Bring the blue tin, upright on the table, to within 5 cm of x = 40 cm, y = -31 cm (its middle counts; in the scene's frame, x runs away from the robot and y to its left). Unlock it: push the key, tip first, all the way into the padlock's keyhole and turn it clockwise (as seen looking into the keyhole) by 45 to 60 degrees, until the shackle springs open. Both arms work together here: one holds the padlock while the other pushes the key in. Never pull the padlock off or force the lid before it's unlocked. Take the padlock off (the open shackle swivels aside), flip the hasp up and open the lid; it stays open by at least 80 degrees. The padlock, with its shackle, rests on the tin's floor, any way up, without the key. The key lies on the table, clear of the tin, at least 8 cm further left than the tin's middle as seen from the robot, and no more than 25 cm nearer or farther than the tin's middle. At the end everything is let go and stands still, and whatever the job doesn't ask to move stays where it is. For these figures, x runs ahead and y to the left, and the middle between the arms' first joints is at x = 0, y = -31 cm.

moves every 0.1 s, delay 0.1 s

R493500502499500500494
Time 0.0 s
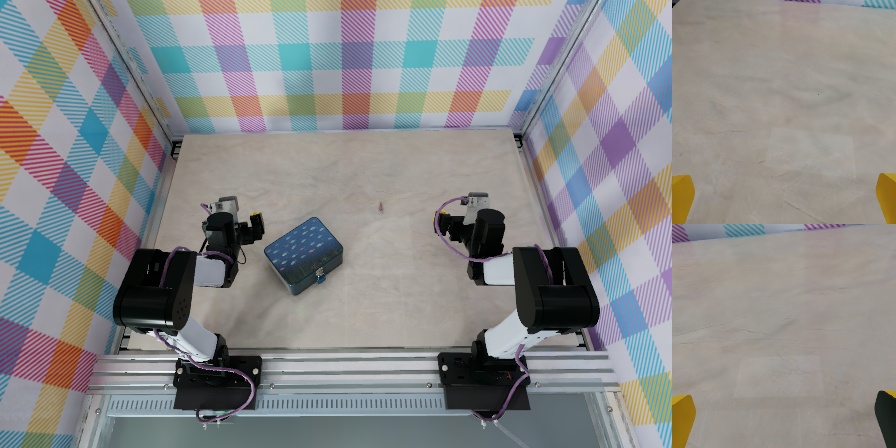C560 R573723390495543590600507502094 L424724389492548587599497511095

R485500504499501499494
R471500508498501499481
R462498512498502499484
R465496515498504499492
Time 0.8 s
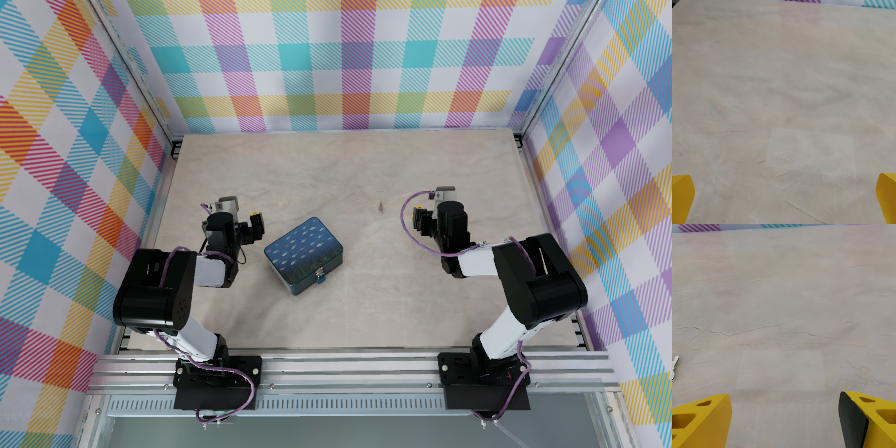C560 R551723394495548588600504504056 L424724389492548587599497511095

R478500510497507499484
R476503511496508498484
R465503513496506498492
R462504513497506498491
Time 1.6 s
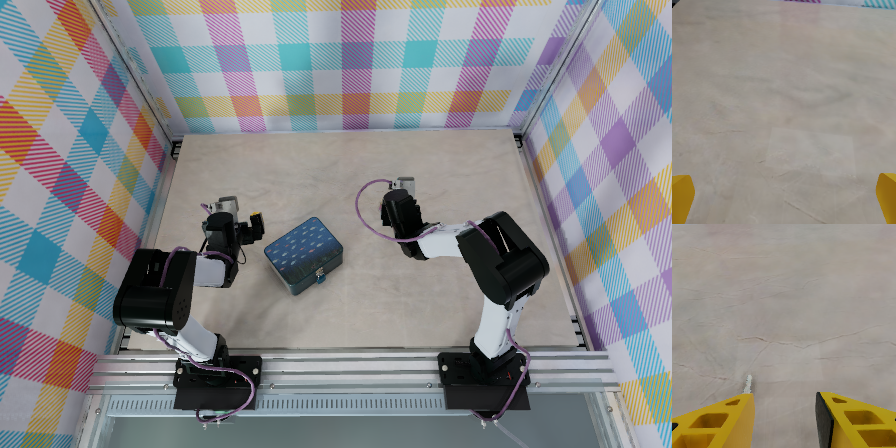C560 R531725401501552585600501499032 L424724389492548587599497511095

R490505506499505498500
R487505508499504499500
R486506506499503499500
R489504505499503499500
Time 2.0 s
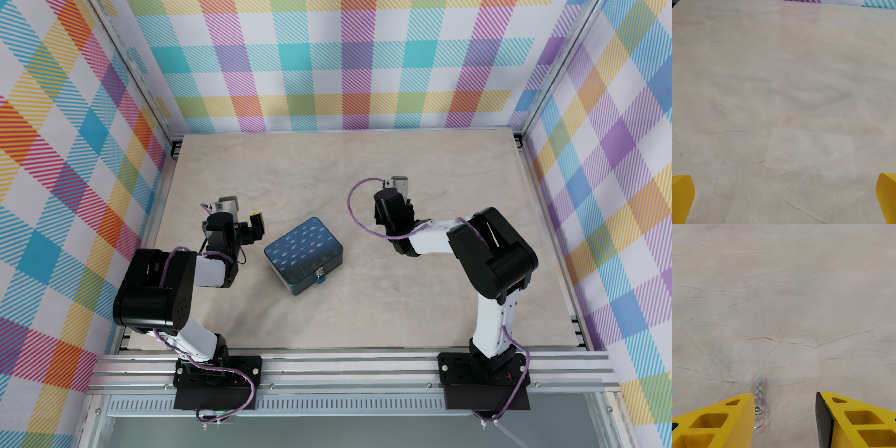C560 R528727402503554584600500497032 L424724389492548587599497511095

R492503504
R492502504
R491503504
R489503505
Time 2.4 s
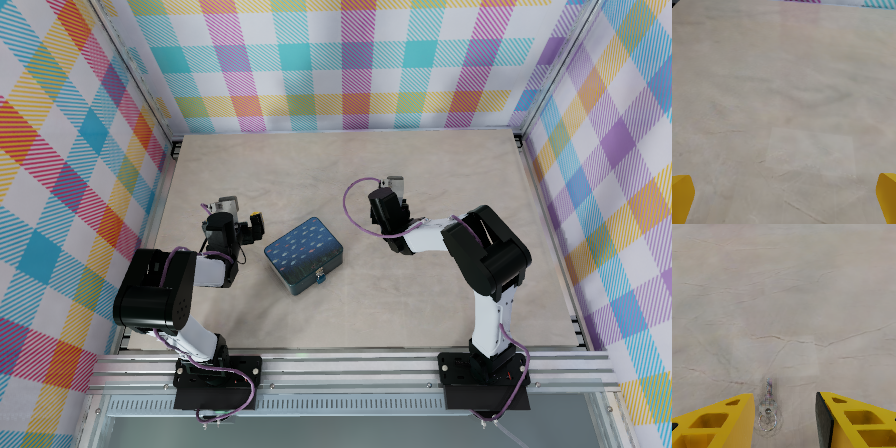C560 R527728403504554584600499496032 L424724389492548587599497511095

R491502504
R493501503
R496500502
R496500502
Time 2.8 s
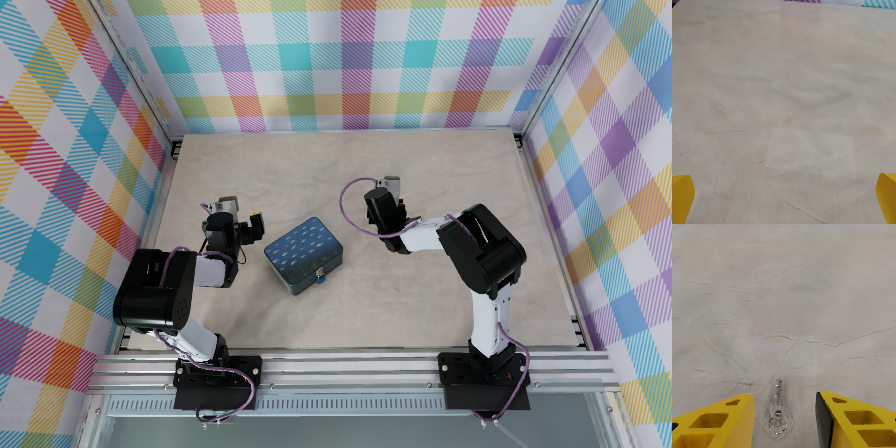C560 R525729403504554584600499496032 L424724389492548587599497511095

R496500502
R496500502
R497500502
hold
hold
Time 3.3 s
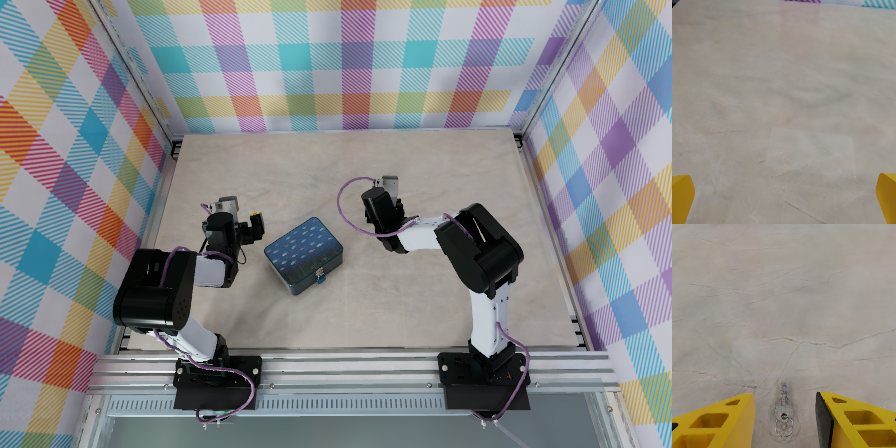C560 R524729404505554584600499494032 L424724389492548587599497511095

hold
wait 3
R499503500
R499507499
R499514498500499500500
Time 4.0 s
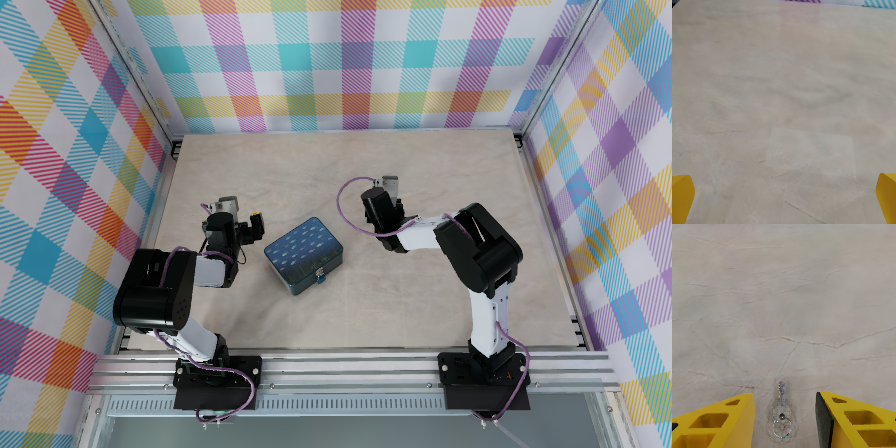C560 R524730404506554584600498494032 L424724389492548587599497511095

R498517499
R498515499
R498513499
R499510498502498502500
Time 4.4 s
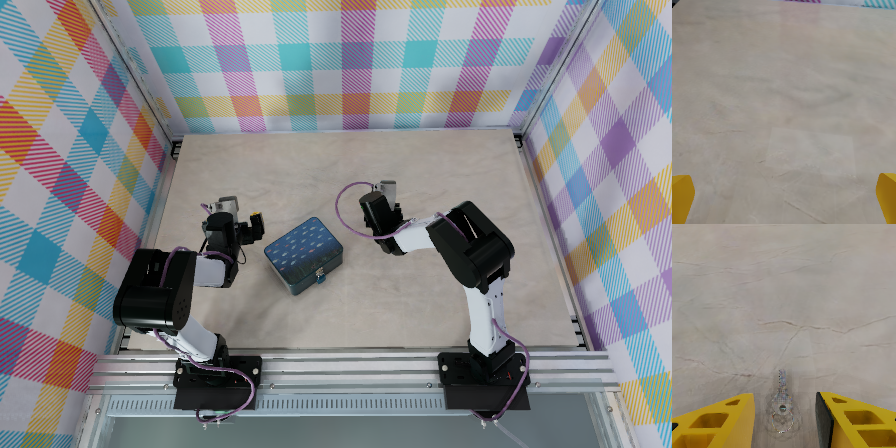C560 R524736404506556583600497494032 L424724389492548587599497511095

R500509498
R500510497
R501512496
R501513496
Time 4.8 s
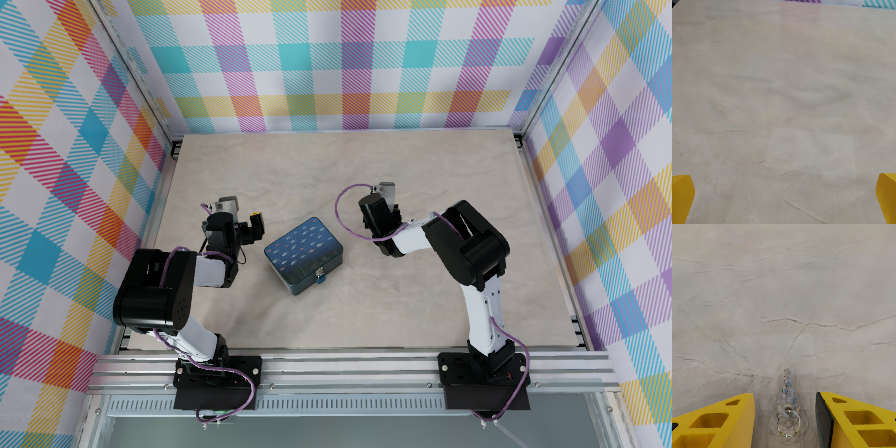C560 R523737404506555584600498494032 L424724389492548587599497511095

R501511495
R501508496
R501507496
R501506496
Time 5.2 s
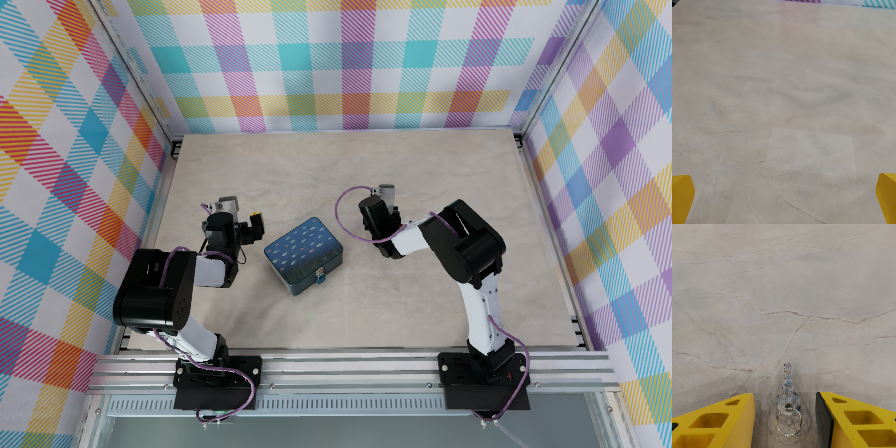C560 R523739404506555584600498494032 L424724389492548587599497511095

R502506495
R502505495
R502505495
R502505495
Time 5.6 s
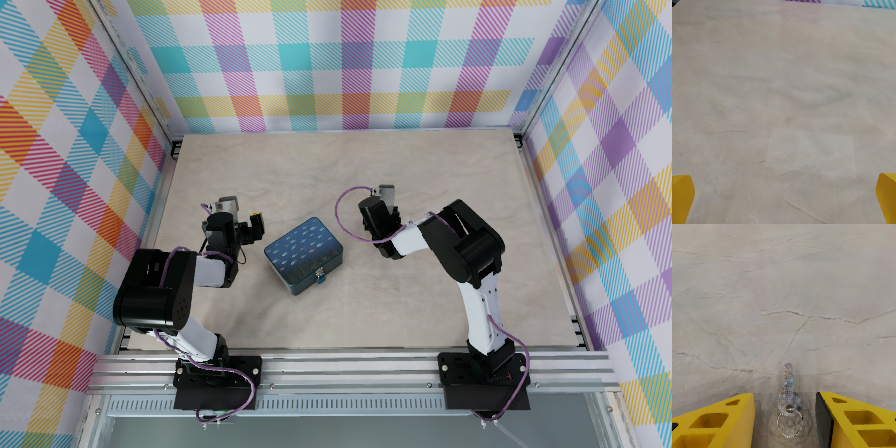C560 R523739404506554584600498494032 L424724389492548587599497511095

R502505495
R501504496
R499501499
hold
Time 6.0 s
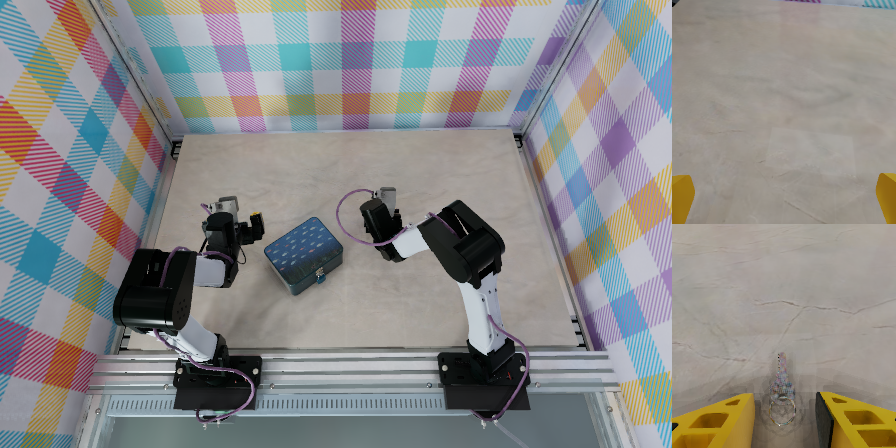C560 R524741403506555584600498495032 L424724389492548587599497511095

hold
hold
hold
hold
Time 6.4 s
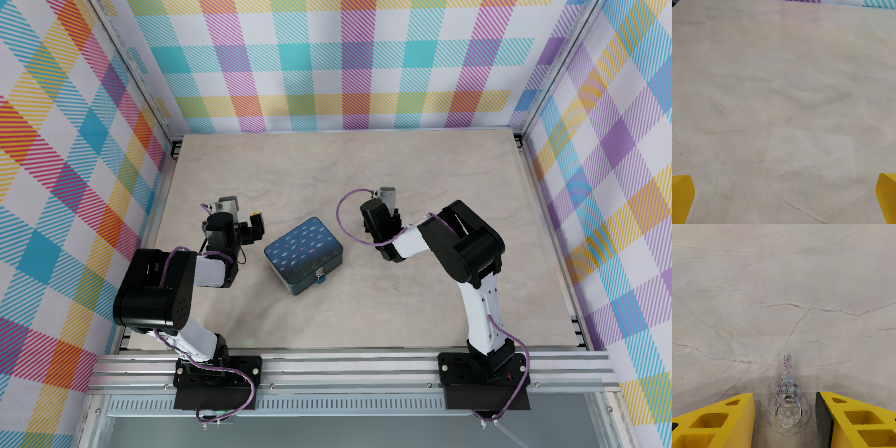C560 R523740403504554584600500495032 L424724389492548587599497511095

hold
R501502500
R501502500
R501503499
R501504500
R501503500
R501502500
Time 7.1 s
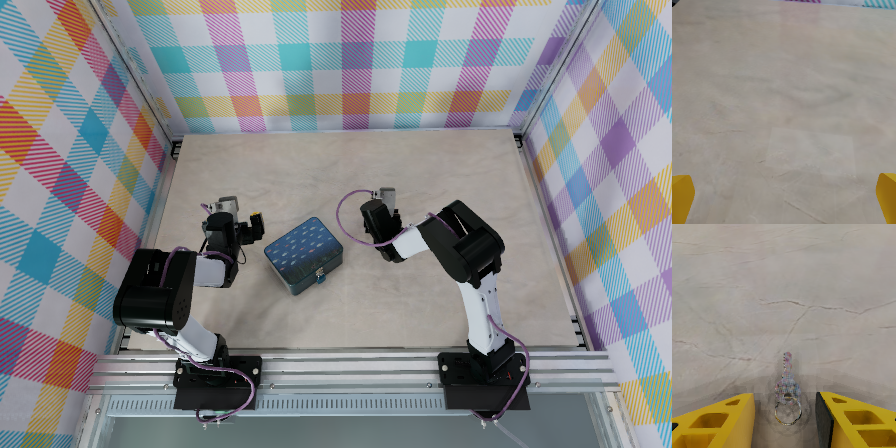C560 R523741403504554584600499496032 L424724389492548587599497511095

R501503500
R501503500
R501503500
R501502499
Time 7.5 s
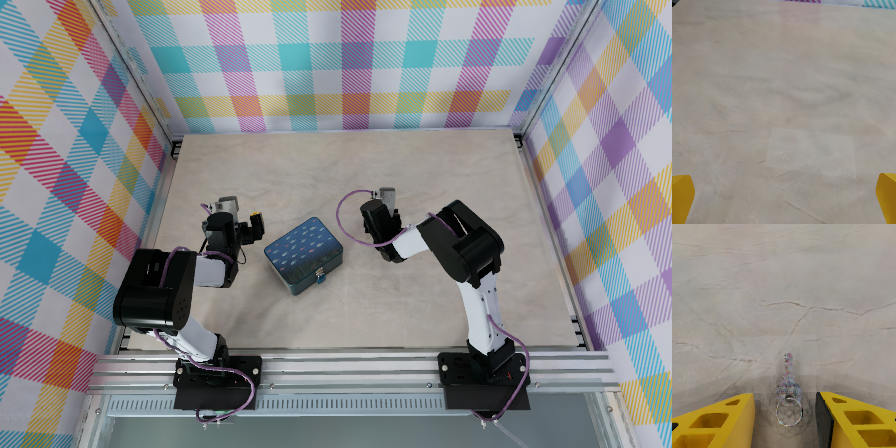C560 R523741403504554584600499496032 L424724389492548587599497511095

R501502499
R502502499
R502502499
R501502499
R501502499
R501502499
R501502499
R501502499
R501502499
R501502499
R501502499
R501502499
R501502499
R501502499
R501502499
R501502499
R501502499
R501502499
R501502499
R501502499500500499486
R501502499500500499486
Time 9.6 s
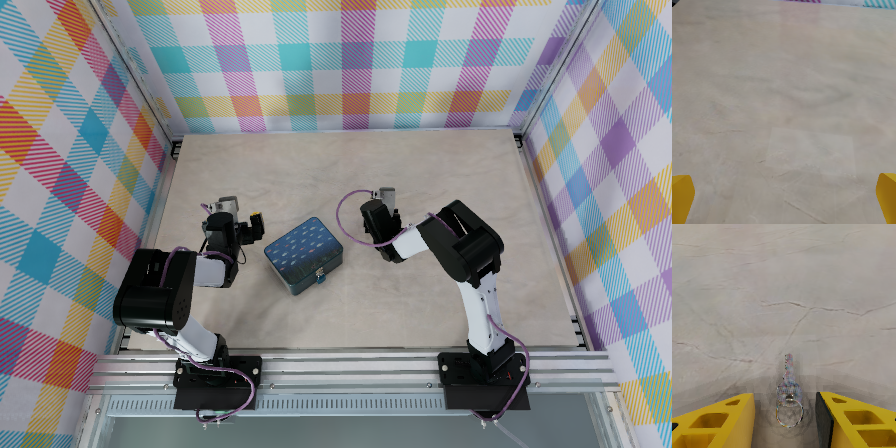C560 R523741403504554584600499496026 L424724389492548587599497511095

R501502499499500499493
R501502499
R501502499
R501502499
R501502499499500499491
R501502499499500499491
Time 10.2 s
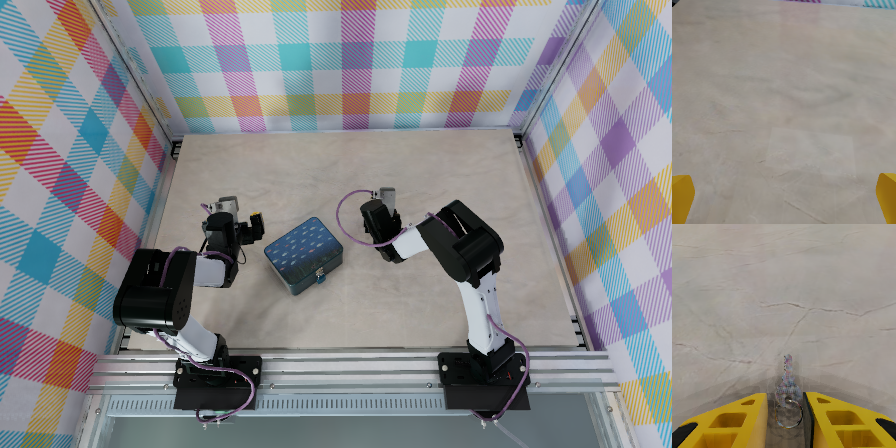C560 R523741403504553584600499496017 L424724389492548587599497511095

R501502499499500499495
R500502499
R500502499
hold
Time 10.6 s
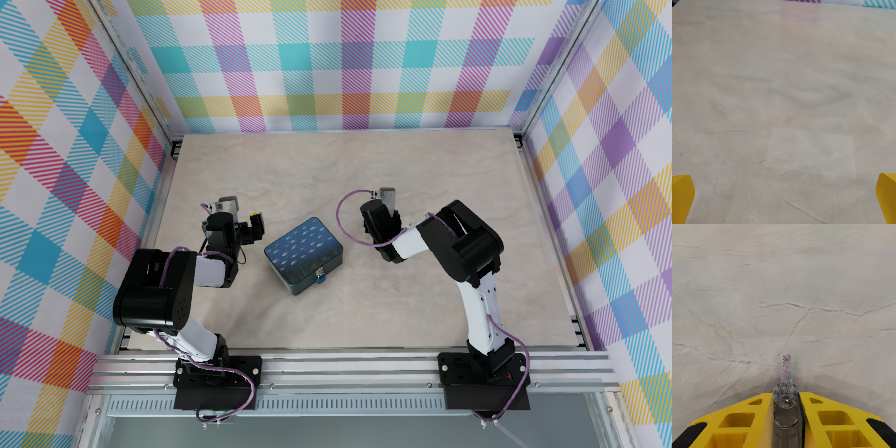C560 R523741403504553584600499496013 L424724389492548587599497511095

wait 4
R500499499
R500498498
R500497492
R499495487500502500500
R498494475500503500500
R497494464499504500500
R495494455499504501500
R494494452499505501500
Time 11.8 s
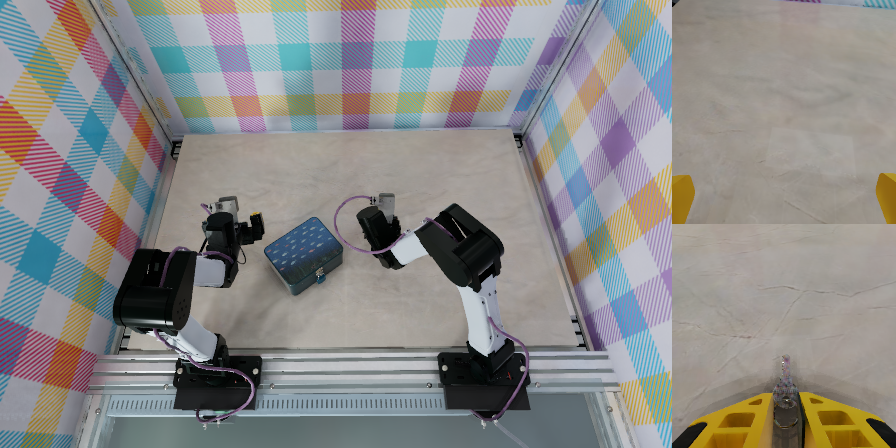C560 R522741395508553584600497492013 L424724389492548587599497511095

R497494465500504502500
R498494464500504502500
R499494462500505503500
R499494467500504502500
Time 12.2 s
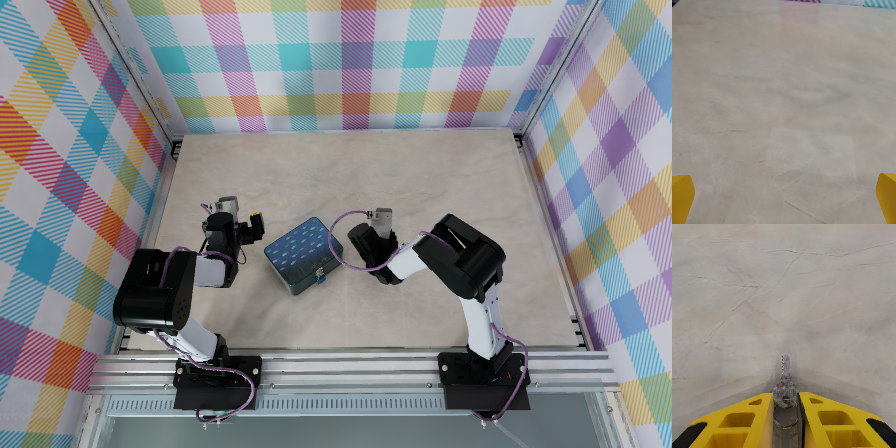C560 R521741384511553584599497489013 L424724389492548587599497511095

R497494464500504503500
R497494461500505503500
R498494466500504503500
R496494463500504503500
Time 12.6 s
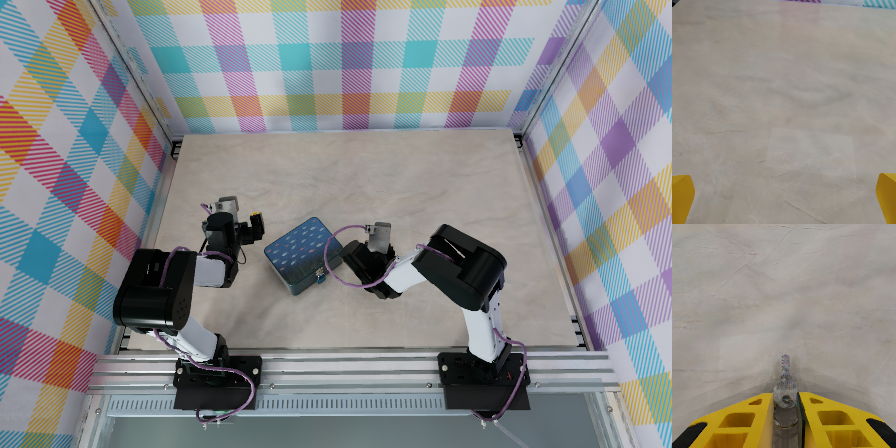C560 R519741373514553584599496486013 L424724389492548587599497511095

R497494461500506503500
R497494467500504503500
R495493464499505503500
R494494462499506504500
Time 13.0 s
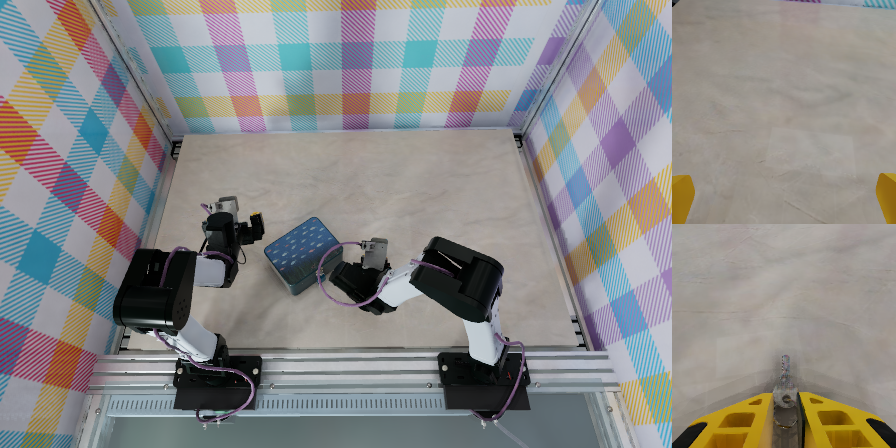C560 R518741364518552584598495482013 L424724389492548587599497511095

R494493469499505504500
R492494468499505505500
R493494471499507505500
R491494473500506505500
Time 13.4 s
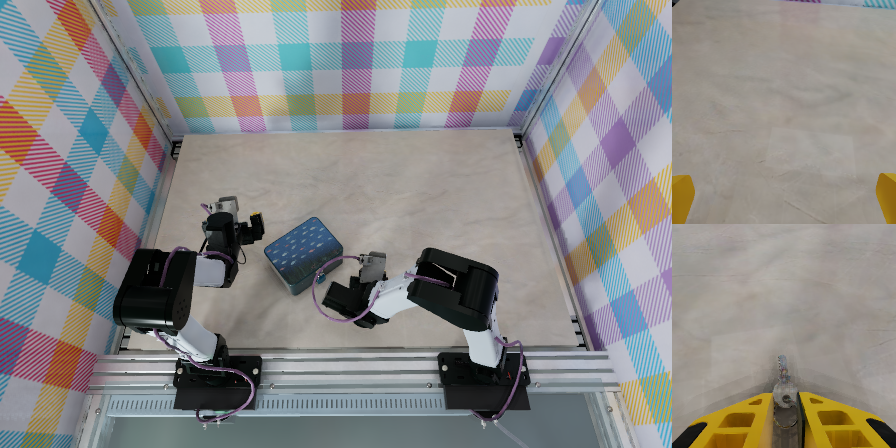C560 R516740353521553582598494479013 L424724389492548587599497511095

R491494476501505506500
R494495480501505506500
R494495482501504506500
R492495485501503505500
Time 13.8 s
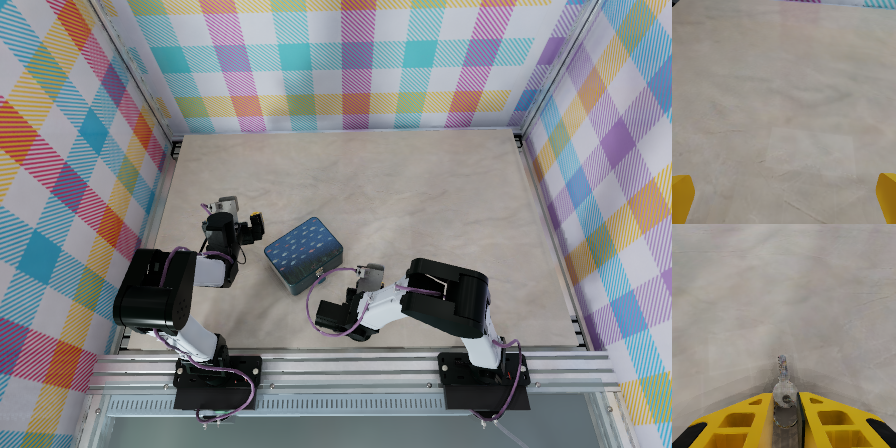C560 R515740346523552582597494477013 L424724389492548587599497511095

R492496487500502505500
R491496488500502506500
R491496489500501506500
R491496491500501506500
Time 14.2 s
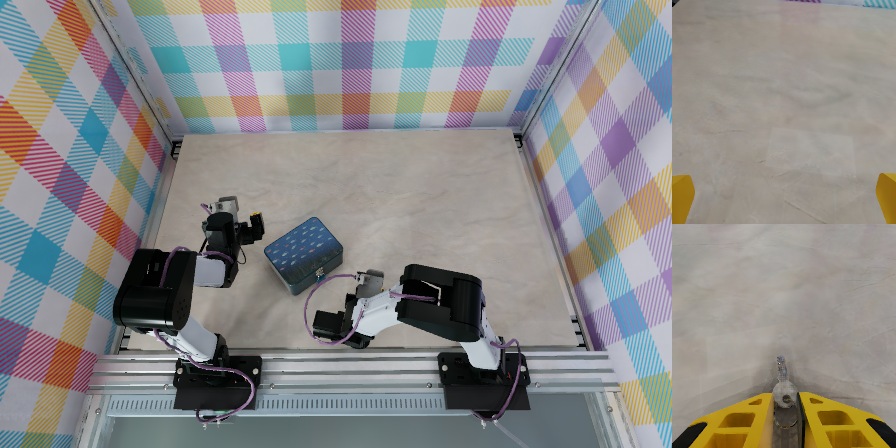C560 R515740343524552582597494476013 L424724389492548587599497511095

R490497491499501506500
R490497491499501506500
R490497492499501506500
R490497494499500505500
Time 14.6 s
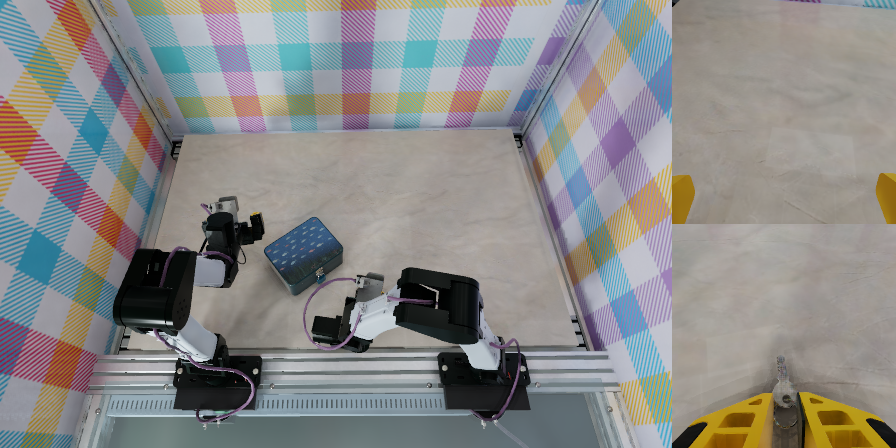C560 R514740341524552582597494475013 L424724389492548587599497511095

R491497496499500505500
R491497497499500505500
R491497497499500506500
R491497497499500506500
R491497497499500505500
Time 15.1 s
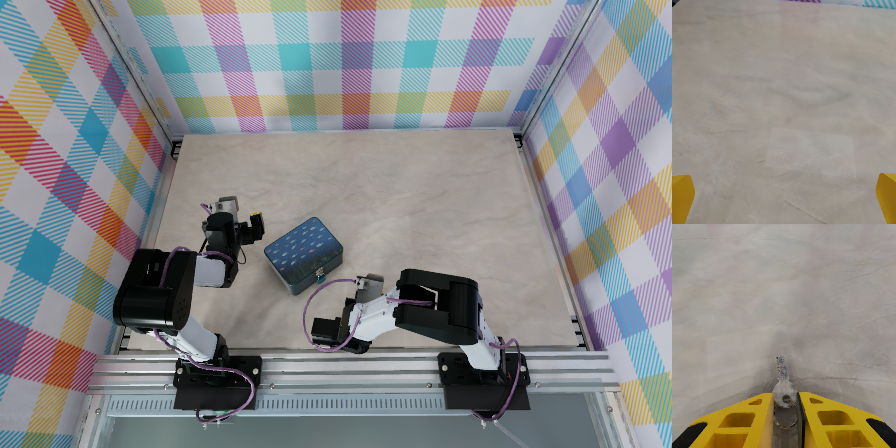C560 R514740341524552582597495475013 L424724389492548587599497511095

R491497497499500505500
R493497498500500504500
R496497500500500503500
R498497501
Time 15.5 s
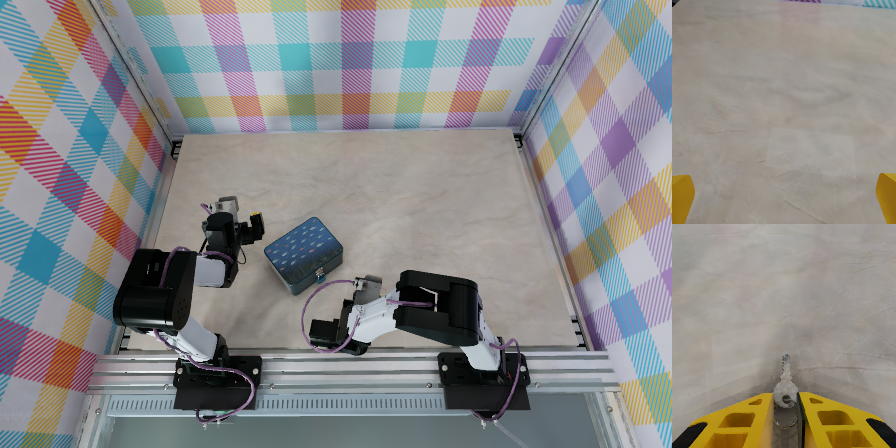C560 R513741340523553582597497475013 L424724389492548587599497511095

R498497501
R498497501
R498497501
R499497502
R499497502
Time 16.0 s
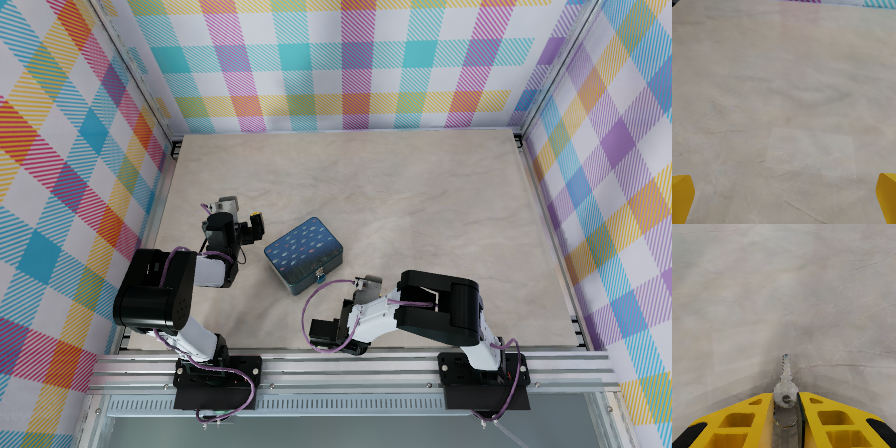C560 R512741340522554581597497475013 L424724389492548587599497511095

R499497502
R500497503
R500497502
R501497502
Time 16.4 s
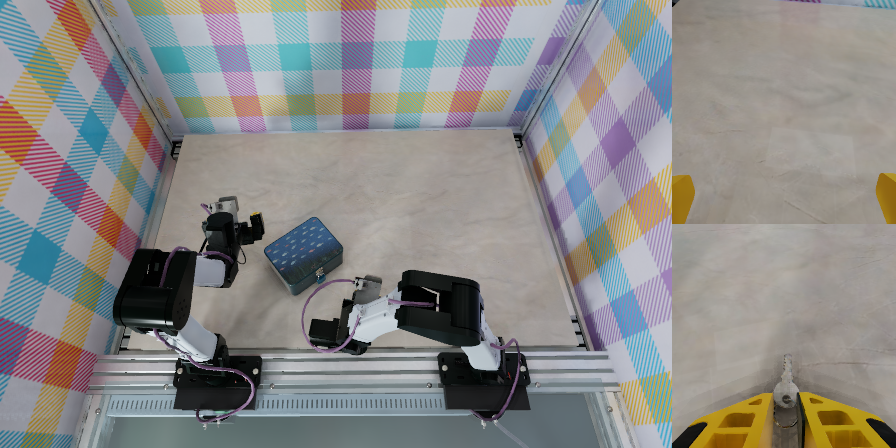C560 R512741340522555581597499475013 L424724389492548587599497511095

R501498502
R501498502
R501498502
R502498502
R502499502
R502499501
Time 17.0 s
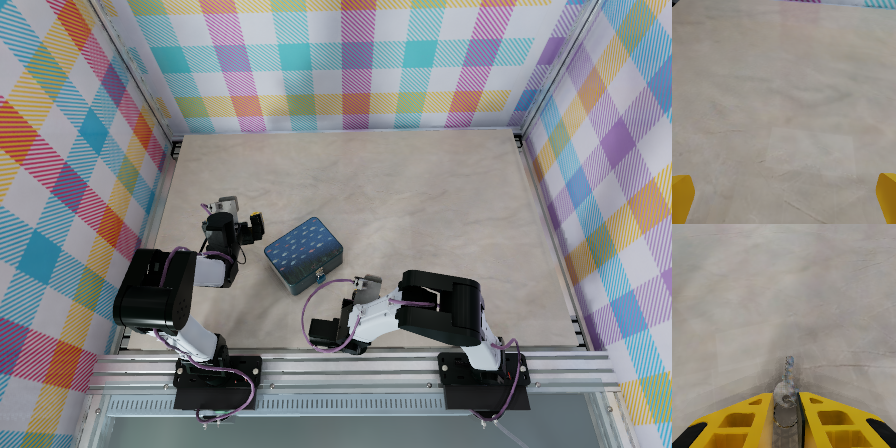C560 R512740340521554581597499475013 L424724389492548587599497511095

hold
hold
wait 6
R500501499
hold
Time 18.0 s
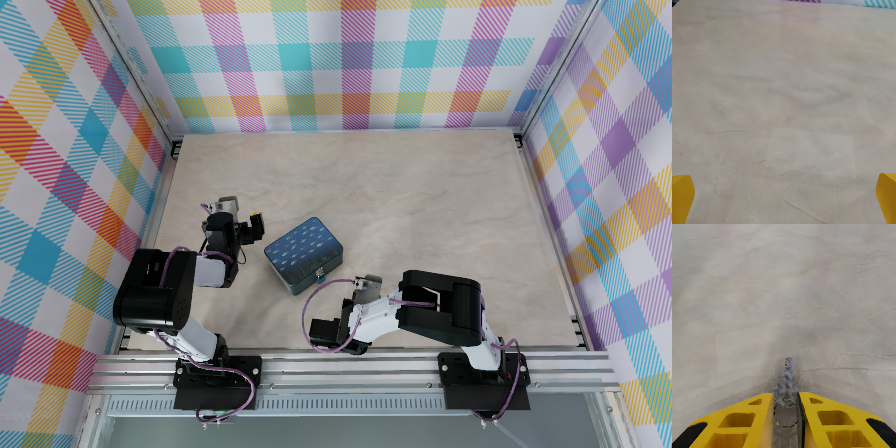C560 R512740340521553582597499475012 L424724389492548587599497511095

R500502498
R500503498
R500503498500501500512
R500503498500501500512
R500502497500501500514
R500500497500501500507
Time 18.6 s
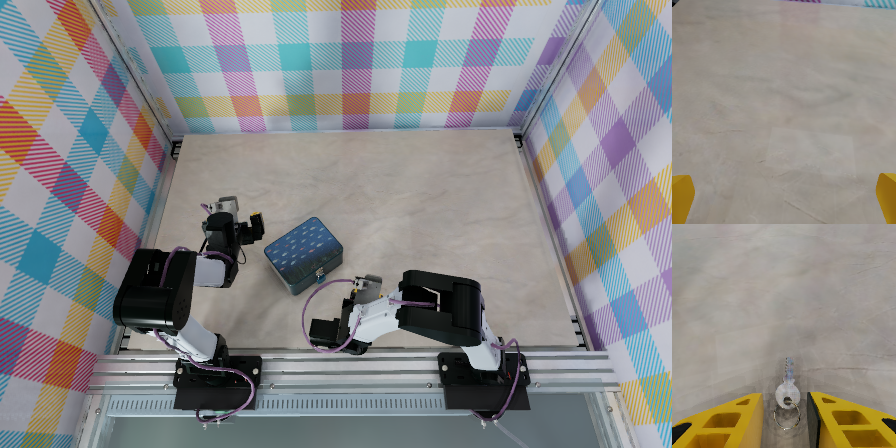C560 R512740340521553582597499475027 L424724389492548587599497511095

R501491497500500500500
R502482497500498499500
R503472499499493499506
R505466502499489498506
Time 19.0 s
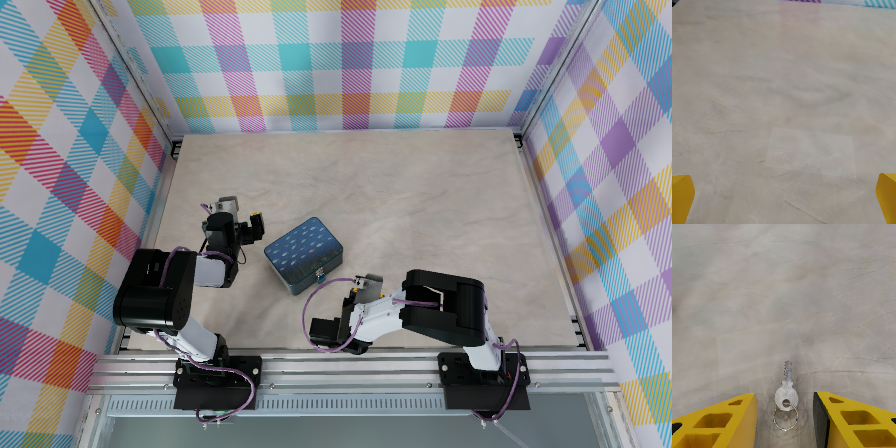C560 R512737340520554582597501475031 L424724389492548587599497511095

R507468506499482496509
R503473511499478496507
R500476515498475497510
R494477516498473498507
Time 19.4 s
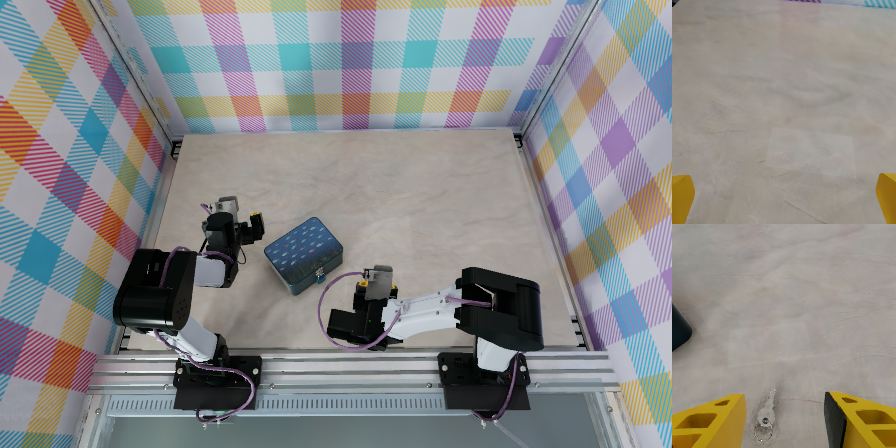C560 R517726341509553584600498491043 L424724389492548587599497511095

R486480515497470499510
R480483513497468499507
R475488512497467499511 L501494498499503501500
R472490511498467500508 L502488495498506501500
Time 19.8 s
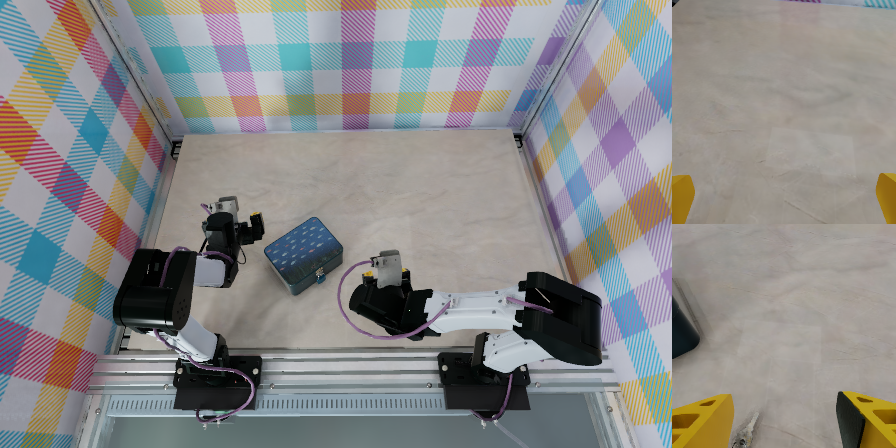C560 R520720347490556582598493517058 L424724388492549587599497511095

R470491509498466502510 L505476489495511503500
R469489509498466503507 L508465486494517504500
R468486508499465505510 L513467480491522506494
R467485508499464506507 L517475475488525506494
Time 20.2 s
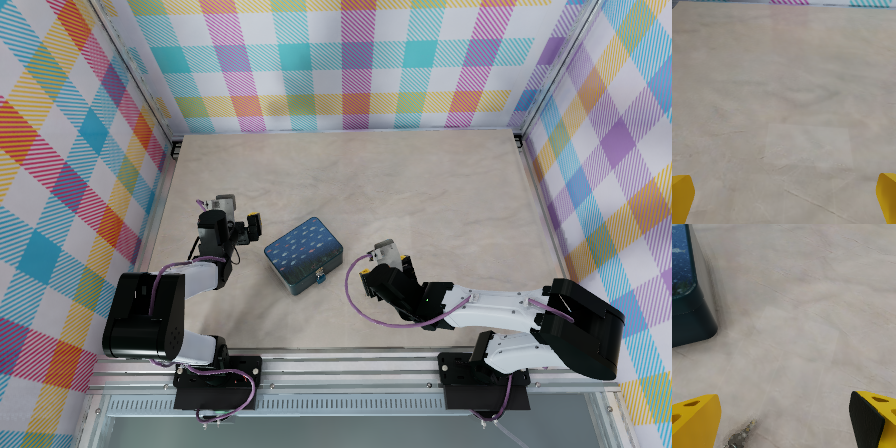C560 R518719351473561574591491541071 L425714385499550587600499501092

R467484507499464506511 L521491465485527507489
R467483506500463506508 L523500459484527507492
R465479506501463507510 L524502456484528507488
R463474508502463509507 L523499457485528506492
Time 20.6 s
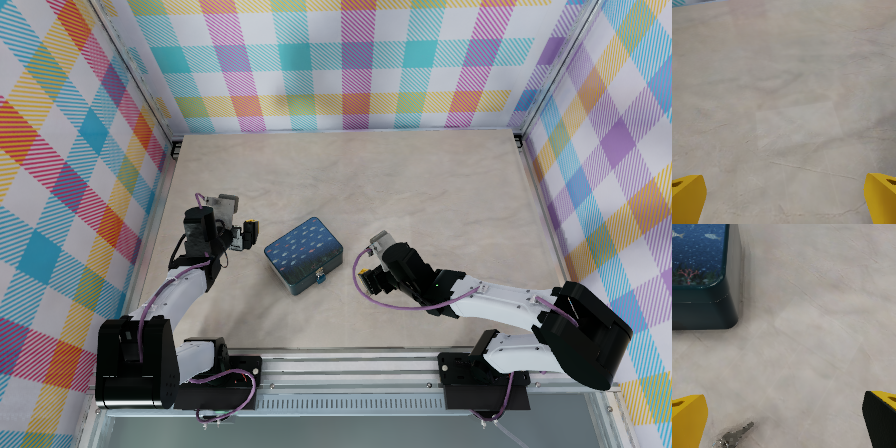C560 R517721353457567561577492563084 L430711374515561578597504478078

R461473510502463509508 L523495458487528506488
R464478509501462508505 L523494457488528505492
R466485506500462507500 L523498455488528505491
R468490504500462507500 L523500454487528505494
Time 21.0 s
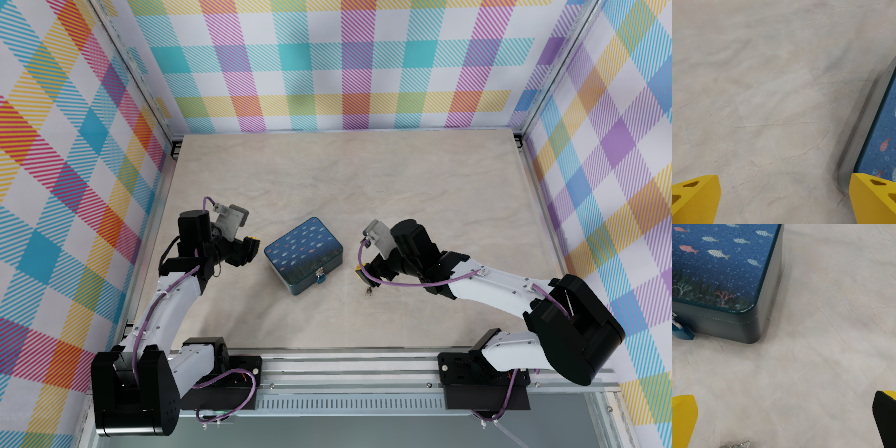C560 R512717358441567546558495581092 L435710363528571565589506455065

R469492503500463507500 L522507454487528505500
R471492503500465507500 L521510457489526504500
R475489502501471508500 L518509465492521502500
R477489501501474508500 L516508469493519501500
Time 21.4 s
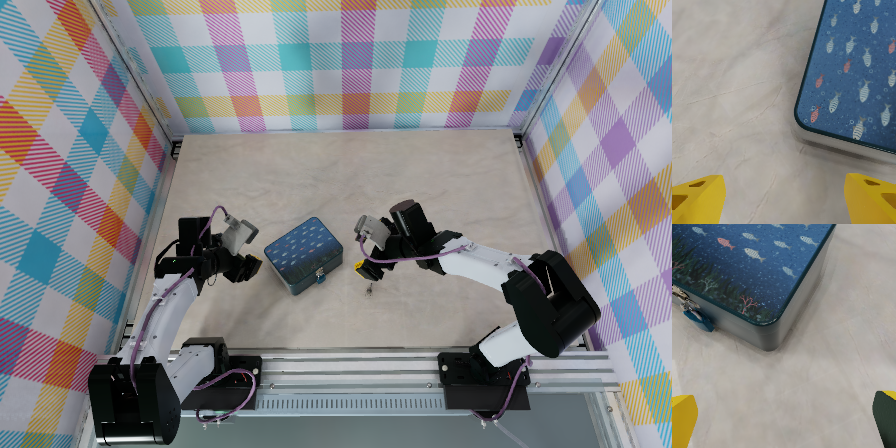C560 R507719360432569527534497594092 L439714353536579549578504437062

R480491501500477508500 L516508472494517501500
R481492503500479508500 L515509473494516500500
R483492503500482508500 L514509475494514500500
R484491501500484508500 L512509477494512499500
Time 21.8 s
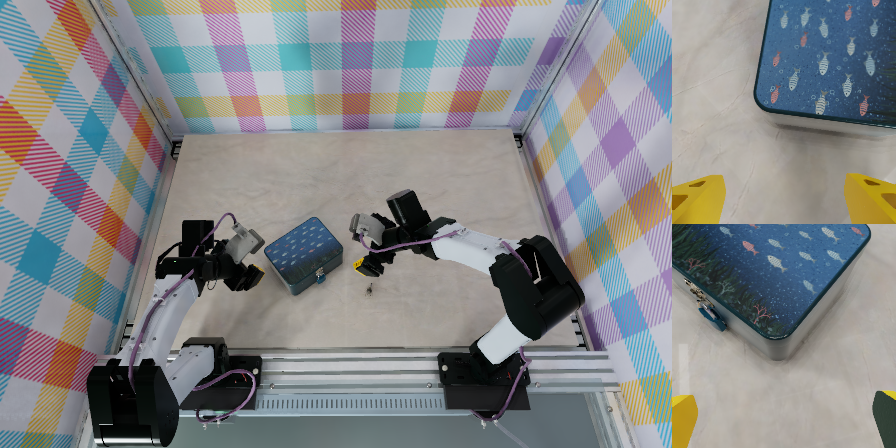C560 R505720361429569516520498598092 L441715348539582542570504428062

R484492502500483508500 L512509478494510499500
R484493504499482508500 L511509479494510499500
R484494506499481507500 L511510478494509499500
R485493503498483508500 L509509480494508498500
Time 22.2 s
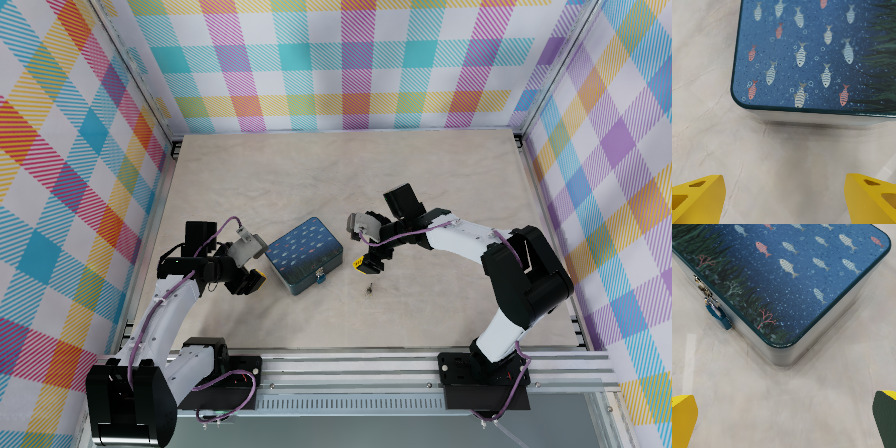C560 R504721362428569508510498600092 L442716346540583539566504425062

R486493501498485508500 L508508482494507498500
R487494499497485508500 L507506484495506498500
R488494500498488508500 L507505485495505497500
R489493500498491508500 L507505485495505497500
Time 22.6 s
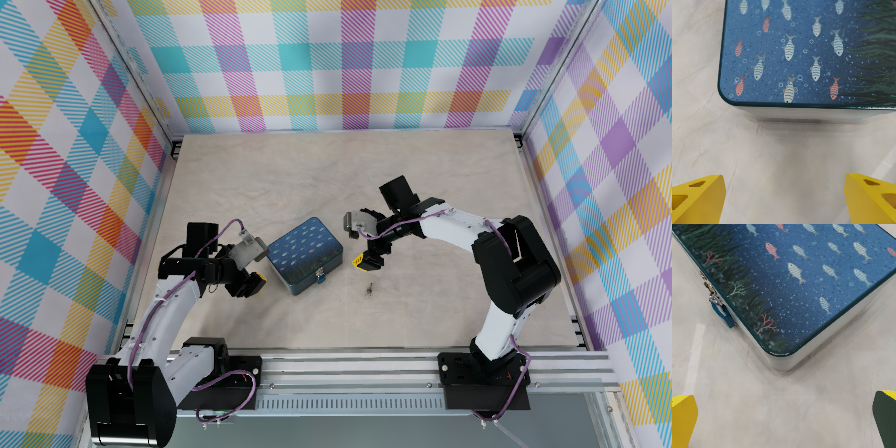C560 R502721364428570499498499600092 L443717345540583538563504423062

R491492499498494508500 L507505485495504497500
R490492500498495509500 L506504487496503498500
R489491502498495509500 L504502492497502498500
R489491502498495509500 L503500496
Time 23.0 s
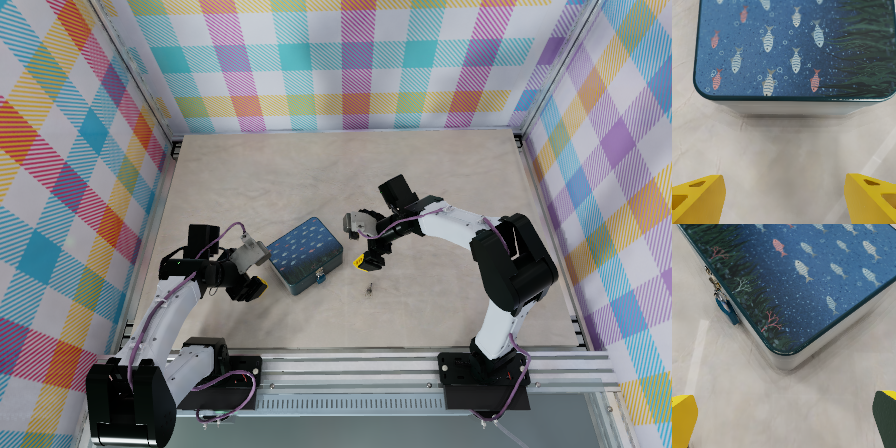C560 R502721363428570498496499600092 L444718342543584533561499421062

R490491502498496508500
R493493499498497507500
R495495498499498505500
R496496499500498503500
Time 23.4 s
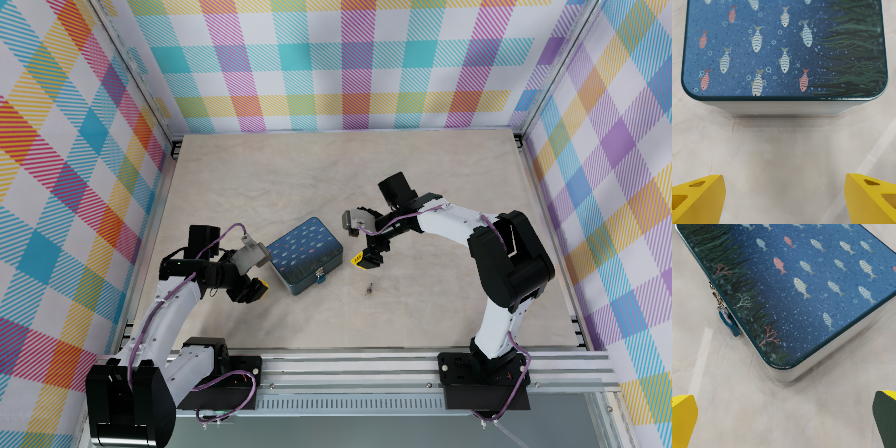C560 R500720363425565494493501600092 L445718341544584532560498420062

R497498501
R498499502
hold
hold
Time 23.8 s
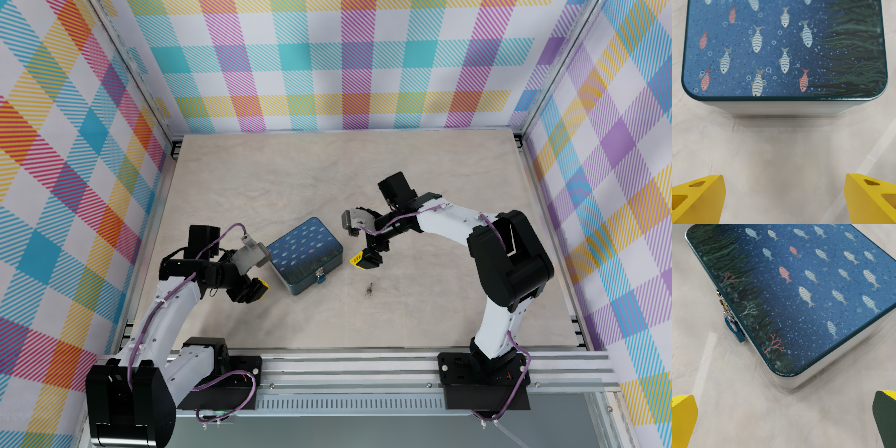C560 R500719363424564493492501600092 L445718341544584532560498420062

hold
R497504501 L502504502
R494509501 L504509504
R488520501 L509518508
R484528501 L511524515
R480533498 L513527521503498501500
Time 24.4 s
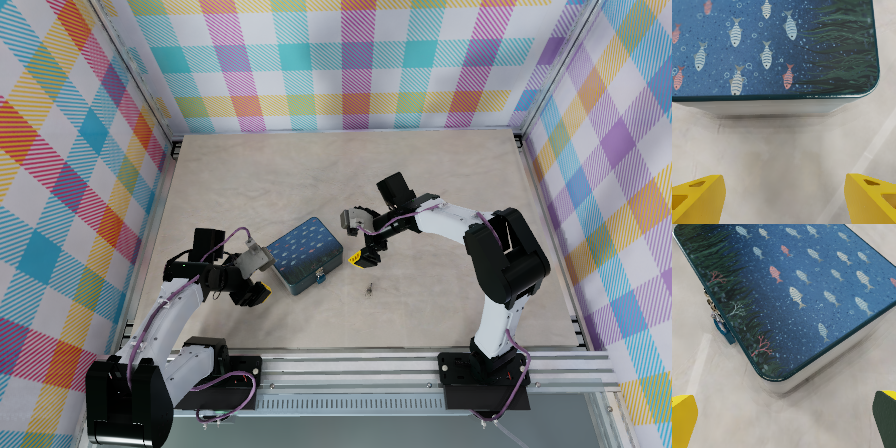C560 R498723365423563494491499600092 L448723339546584528557496418062

R479533496 L512525526505496501500
R482527494499503498500 L511517529506495501500
R486522493499504498500 L510510530507495501500
R490517491499504498500 L509504529507495501500
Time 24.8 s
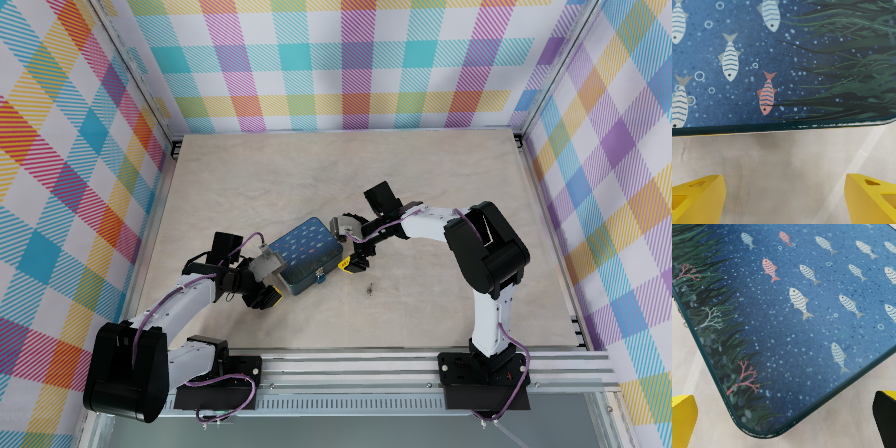C560 R491730365422562493490498599092 L452732342546585526556494418062

R492515490498504497500 L508502526506495501500
R499514491497506496500 L506500526505497501500
R504514493497507496500 L505499527505499501500
R512513495497511496500 L508496534506504501500
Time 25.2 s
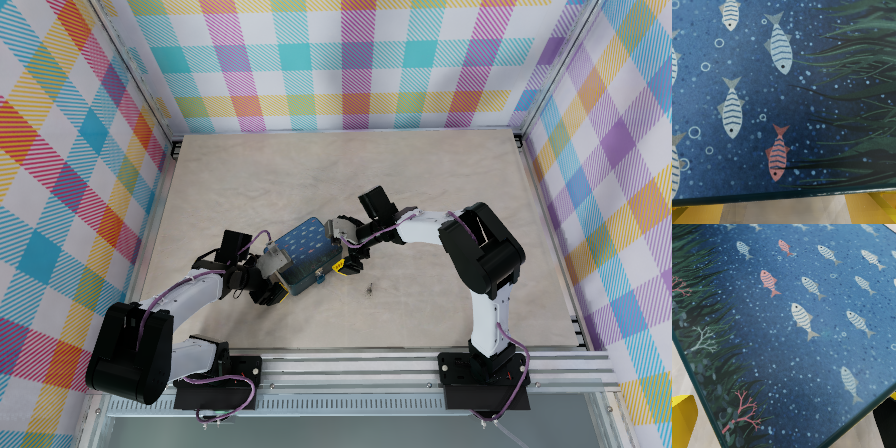C560 R489731364421562495492498600092 L454734344546585525556494418062

R516510498497514496500 L512491541507508500500
R521505503498519497500 L518488550509514499500
R523498507500522499500 L522487552510518498500
R524493509501523500500 L526486554509521497500
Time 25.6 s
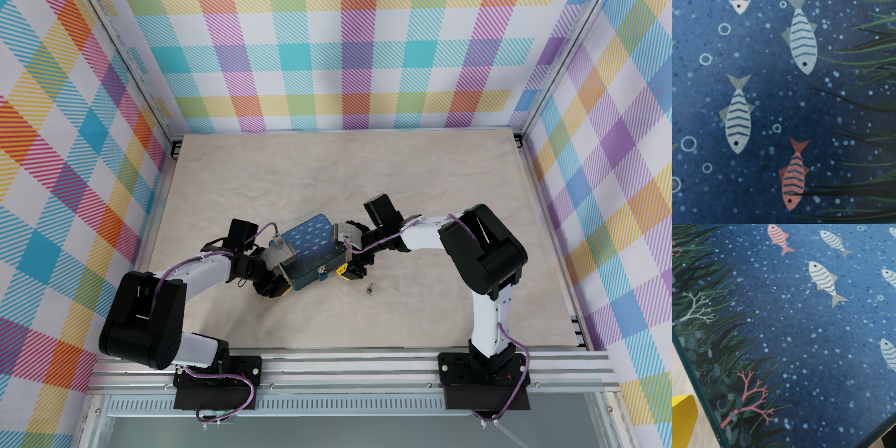C560 R495736364424565505507501600092 L457736352546587519548494413062

R522492509501523500500 L528487552508522496500
R521492509500523501500 L529488550507523496500
R519491509500523502500 L531490547506524495500
R518491509501523502500 L533491545505525495500
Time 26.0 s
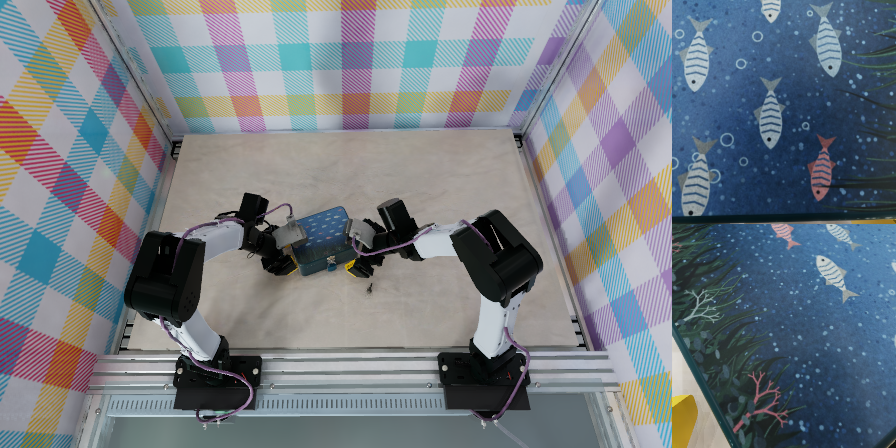C560 R501736368428566520526500596092 L462735365548587513532496405062

R518491509501523502500 L535492543504525495500
R511490505501517503500 L528493528503519495500
R509490505502515503500 L527494523501517495500
R507489505502514504500 L527495518500516495500
